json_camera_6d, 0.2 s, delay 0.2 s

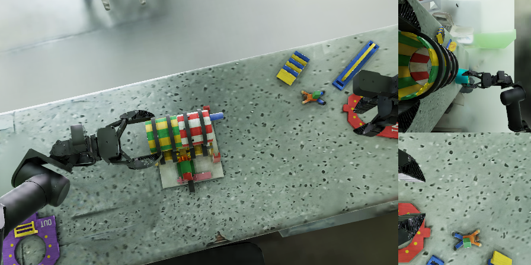R 415 -30 957, -19 29 94, 13 -94 32, 47. L -100 7 955, 98 -19 8, 21 93 -30, 95. Camera 1018, 0 -31 -95
{"right": {"position": [0.415, -0.030, 0.957], "rotation": [-0.972, -0.188, -0.143, 0.135, -0.938, 0.319], "gripper": 0.047}, "left": {"position": [-0.100, 0.007, 0.955], "rotation": [0.013, -0.308, -0.951, 0.206, 0.932, -0.299], "gripper": 0.095}}

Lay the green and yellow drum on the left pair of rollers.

{"right": {"position": [0.415, -0.030, 0.957], "rotation": [-0.972, -0.188, -0.143, 0.135, -0.938, 0.318], "gripper": 0.046}, "left": {"position": [-0.100, 0.007, 0.955], "rotation": [0.014, -0.301, -0.953, 0.206, 0.934, -0.292], "gripper": 0.105}}
